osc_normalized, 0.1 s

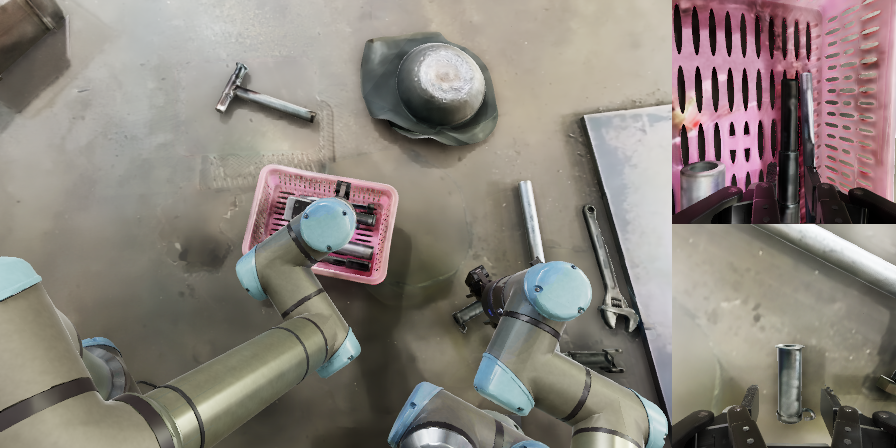R 265 -284 72, 0 0 -100, -86 -50 0, 54. L 455 -15 31, 33 -7 -94, 92 -19 34, 26. Camera 196 -7 973, 24 0 -97, 2 -100 0

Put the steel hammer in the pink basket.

[0.000, 0.000, 0.000, 0.000, 0.000, 0.000, -0.22, -0.003, -0.001, 0.014, 0.000, 0.000, 0.000, 0.18]
